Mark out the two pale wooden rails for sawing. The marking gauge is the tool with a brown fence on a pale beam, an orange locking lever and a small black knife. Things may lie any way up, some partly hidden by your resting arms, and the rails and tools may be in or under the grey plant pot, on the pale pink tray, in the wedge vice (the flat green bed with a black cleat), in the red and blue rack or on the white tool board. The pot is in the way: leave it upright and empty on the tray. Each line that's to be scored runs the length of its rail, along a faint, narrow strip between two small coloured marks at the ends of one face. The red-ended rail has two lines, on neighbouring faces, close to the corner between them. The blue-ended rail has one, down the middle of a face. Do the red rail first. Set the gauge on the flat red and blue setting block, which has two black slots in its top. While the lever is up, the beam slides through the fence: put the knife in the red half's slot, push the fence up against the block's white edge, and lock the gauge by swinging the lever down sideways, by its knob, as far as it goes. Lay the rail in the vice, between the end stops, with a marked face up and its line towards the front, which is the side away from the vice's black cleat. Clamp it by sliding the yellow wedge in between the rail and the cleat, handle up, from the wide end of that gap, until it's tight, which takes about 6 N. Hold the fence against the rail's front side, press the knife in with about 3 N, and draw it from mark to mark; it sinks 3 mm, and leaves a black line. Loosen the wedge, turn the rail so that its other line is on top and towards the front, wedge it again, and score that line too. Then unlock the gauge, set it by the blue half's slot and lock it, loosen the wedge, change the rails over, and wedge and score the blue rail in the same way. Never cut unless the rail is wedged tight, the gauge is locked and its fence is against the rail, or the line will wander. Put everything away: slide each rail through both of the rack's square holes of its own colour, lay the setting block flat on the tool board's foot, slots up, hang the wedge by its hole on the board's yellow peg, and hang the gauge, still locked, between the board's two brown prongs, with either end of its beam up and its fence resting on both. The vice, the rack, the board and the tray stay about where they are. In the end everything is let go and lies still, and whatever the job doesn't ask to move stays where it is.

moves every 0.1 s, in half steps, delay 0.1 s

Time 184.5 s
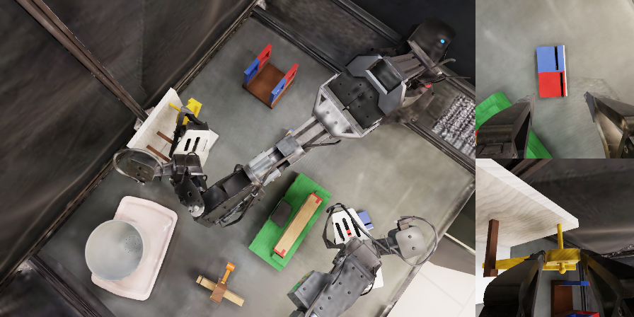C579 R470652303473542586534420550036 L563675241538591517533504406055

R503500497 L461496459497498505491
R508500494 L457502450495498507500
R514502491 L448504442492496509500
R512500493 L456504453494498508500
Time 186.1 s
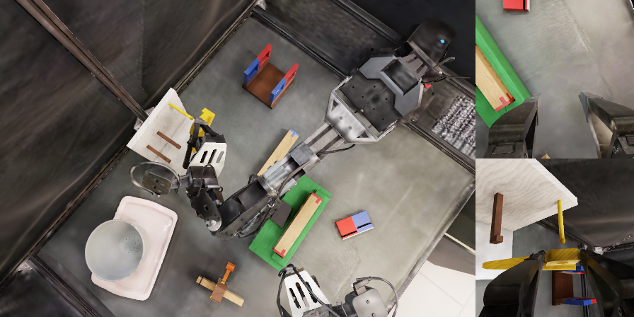C579 R479653297473543586536421551036 L536664213529595512541499409044

R570504469486498509490 L452518454492498512500
R576508476482500512490 L450520455492498512500
R582508477476498515490 L448518452492498512500
R561508483484498508490 L460522463492500512500
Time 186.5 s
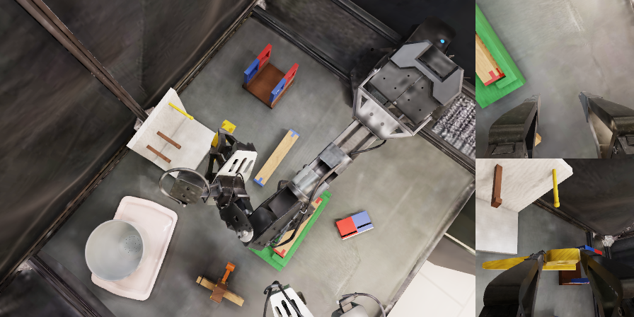C579 R490652291469549581541430558036 L529663206527596511543498410044

R563512485484498508490 L459522469490496516500
R571518489482500510490 L452524472485492520500
R582516487478500511490 L443522472482492522500
R567514487484498508490 L449522479485494520500
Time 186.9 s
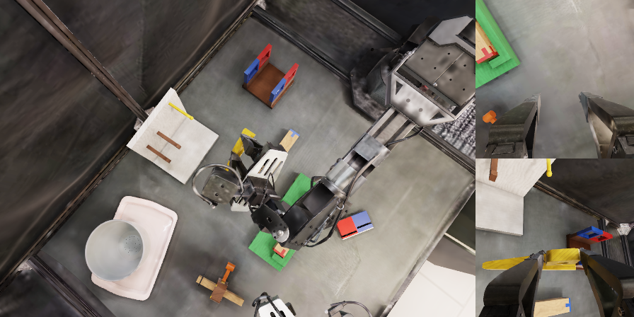C579 R501653288464556575546441566036 L524661202522597507546496411044

R568518488484498508490 L456524490484490521500
R575522490482500510490 L458526499482488522500
R585524487480500511490 L458526506482488522500
R566522490485498507490 L469524507485490520500
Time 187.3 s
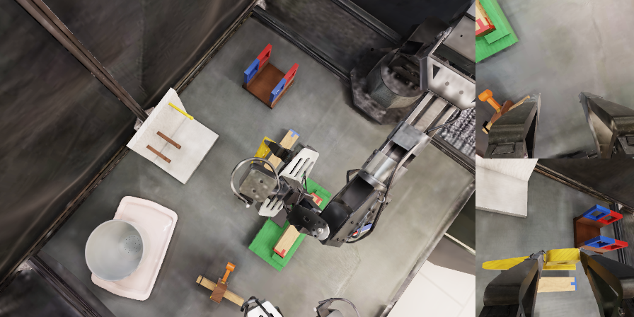C579 R513654285458562567550454573036 L518661200514599501551494414044

R566526492485498507490 L472524510485490520500
R573530495484500508490 L473524514484490521500
R583532491480500511490 L468524518481486524500
R563526492488498507490 L476524515484490518500
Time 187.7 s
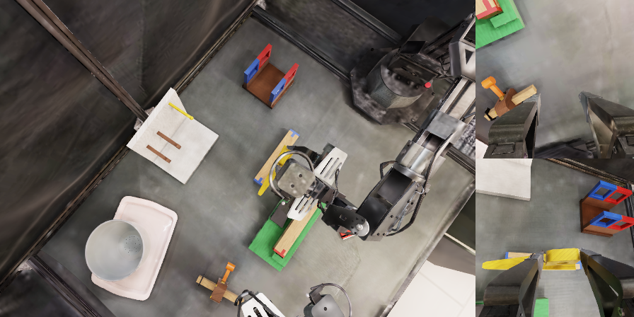C579 R524656282453566558553469579036 L514661202506600495556493418044

R562532493486498509490 L476524515484490518500
R566538495483500511490 L474524519481488521500
R570540494480498511490 L472524520481486524500
R566554490477496513490 L469524525477484526500
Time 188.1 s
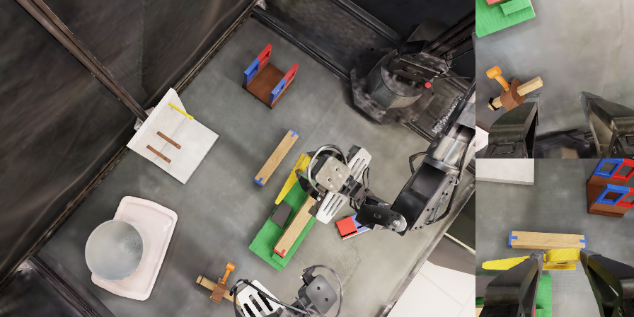C579 R535659279446569549555485582036 L511662205499599488562491422044

R558568489474498516490 L466522528476484527500
R540558496485498513490 L472522523479488522500
R522538505 L471522524479486525500
R507522512 L467522527476484527500
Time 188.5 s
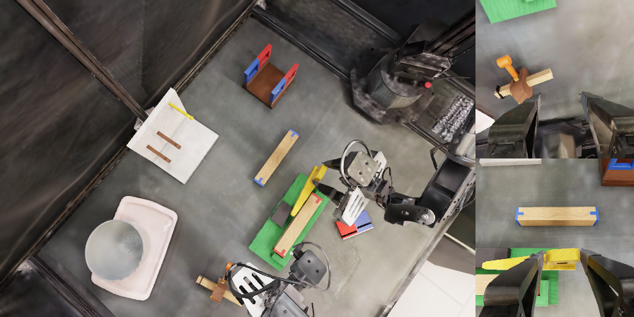C579 R543666275439570537554504584036 L507663209490597478569491428044

R503518516507500496490 L462522529473482530500
R503516516507500496490 L458520531471480531500
R504516515507500496490 L460520533471480531500
R503516516507502496490 L460520533471480531500
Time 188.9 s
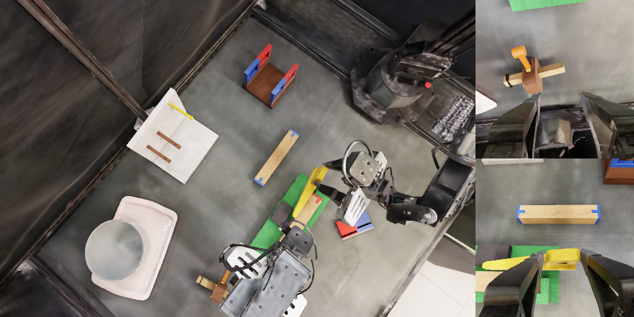C579 R544667275438570536554505584036 L503663215479591464577493437044

R503514513506502498490 L458520531471480531500
R502514509506502498490 L460518530471480531500
R501508507 L470516517478488523500
R501504504 L474524503484492515500
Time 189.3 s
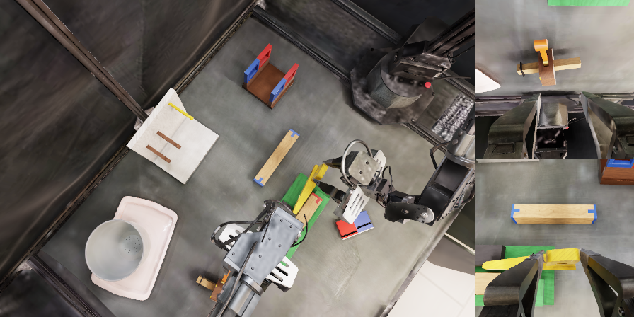C579 R544668276439570538554502584036 L498664221472582450585497447044

L477530491487496513500
L477532488489496512500
L473534486489496512500
L475534485488494510500
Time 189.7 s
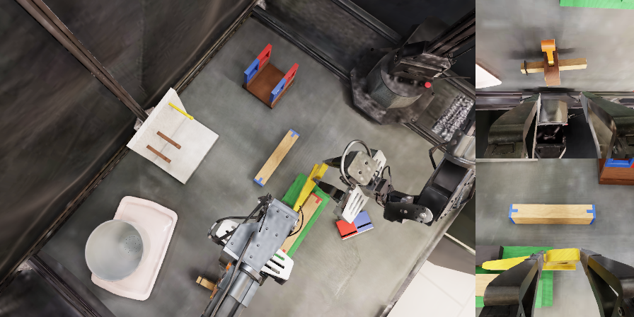C579 R544669276439569538554501584036 L496666221470580448586499449044

L475532485486494511500
L476532483486496511500
L476530483486496511500
L479526484489498509500
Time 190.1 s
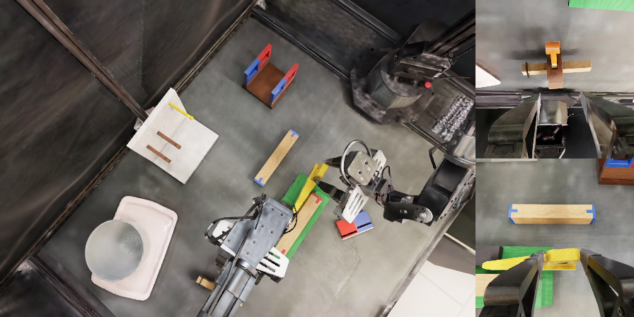C579 R544669277439569538554501584036 L494669220469578445587500451044

L481522487489498509500
L483518488491498508500
L484516490491498508500
L484516490491498508500
L486516489491498508500
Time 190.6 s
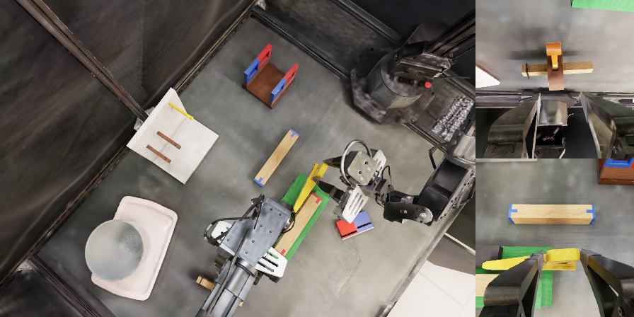C579 R544669277439569538554501584036 L494670220469577444587500451044

L488512492492498506500
L492508494495500504500
L495504497
hold
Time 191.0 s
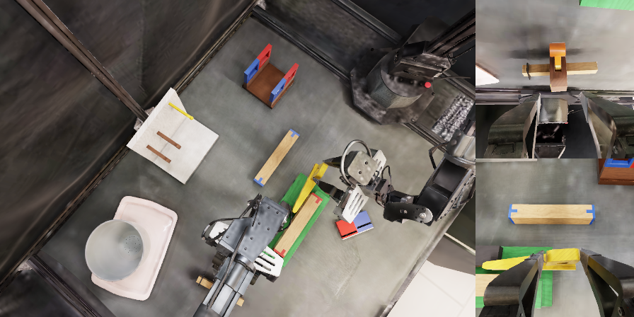C579 R544669277439569538554501584036 L492671219467574442588501452044

hold
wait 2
R499508496 L496514488
R502516493 L491524479
R502518490 L491524479
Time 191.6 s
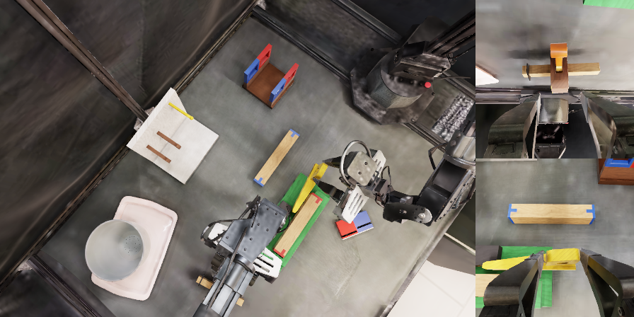C579 R544669277439569539554500584036 L491673217467574441588501452044

R501514492 L493518482
R500510490 L494512487
R498506491 L496508488
R498504491 L499500493
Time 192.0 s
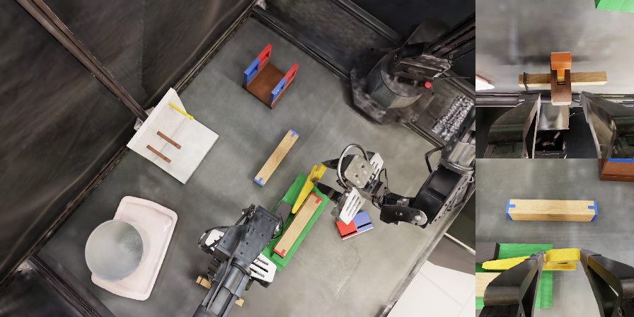C579 R544672276440569539554500584036 L489678214466573440588501452044

R499504493 L501498494
R499504493 L499500493
R499502493 L498502491
R499504493 L498504491
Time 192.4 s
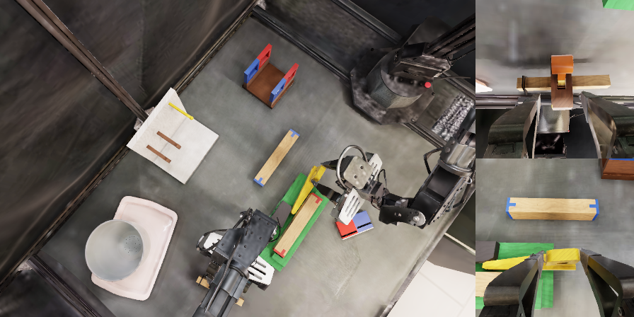C579 R544673276440569539554500584036 L488680213467573440588501452044

R499502493 L499500496
R499502493 L503496497
R499500493 L503492500
R498500494 L504492502502502496489
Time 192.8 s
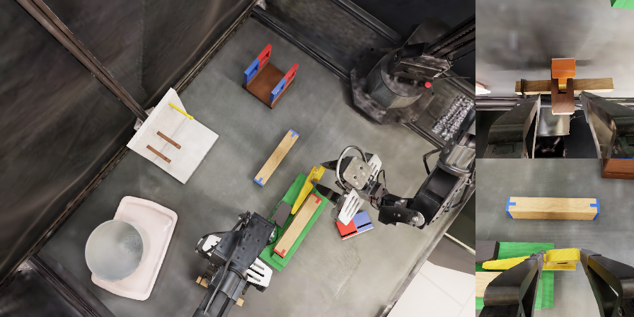C579 R544673276440569539554500584036 L487681212467573440588501452044

R501500494 L504492502502502496489
R501500494 L504492502503502497493
R501500494 L503494500
R499498496 L503496500
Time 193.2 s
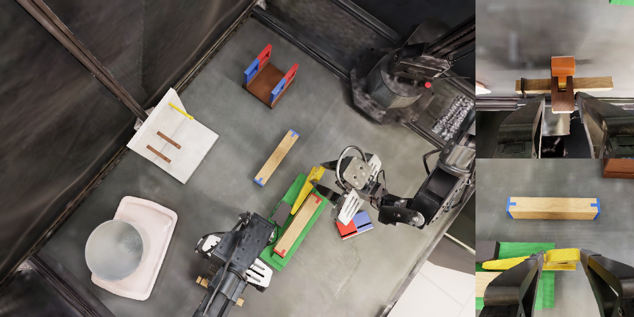C579 R544673276439569539554500584036 L488681212467574441588501452033

R499498496
R499498496499498498519 L503500497499500498467
R500498497499498498519 L502500499500500500467
R500498500499500498517 L500500500500500500476
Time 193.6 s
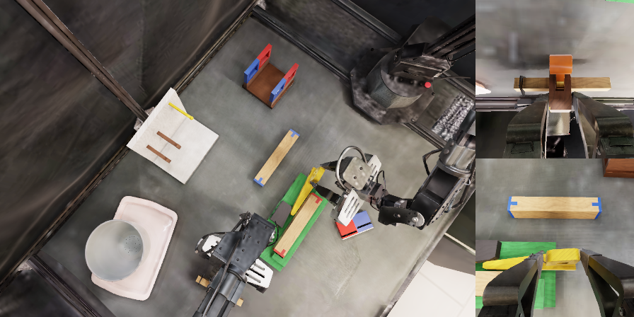C579 R544674275439570538554501584045 L488680212467574441588501452024

L500500500500500500476
L500500500500500500476
hold
hold
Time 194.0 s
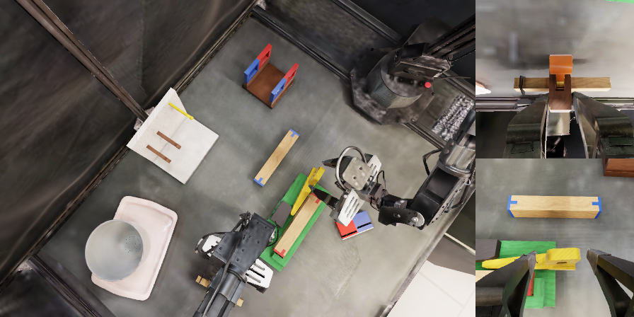C579 R544674275440570538554501584054 L488680212467574441588501452024

hold
hold
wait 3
R518478488 L498470494
R537456475 L494440489
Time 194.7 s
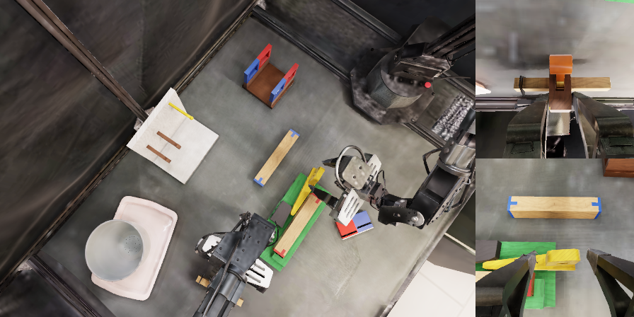C579 R544673275440570539555501584054 L488680212467574441588501452024

R555448463501486507500 L508436481507508496490
R567454456502472512500 L524448475516514492490
R552468465502474509500 L525468477514514491490
R552478463502470512500 L535480479518518490490
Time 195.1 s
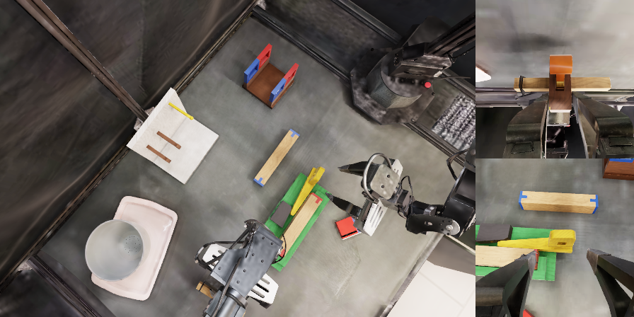C579 R552665269435568534547502588054 L490670209467578447585500447024

R554484459501466514500 L543486480523520487490
R546490465502472512500 L536492484518516490490
R549496465503470513500 L543492486518518488490
R551500461503466516500 L548494489523520484490
